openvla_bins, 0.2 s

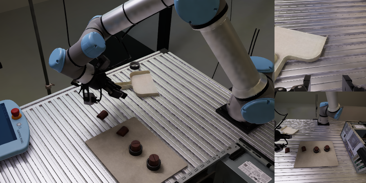R -66 2 1326, 64 35 68, 45 54 -71, 46. Camera 891, 0 -79 -62

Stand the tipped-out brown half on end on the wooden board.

122 154 94 125 106 116 141
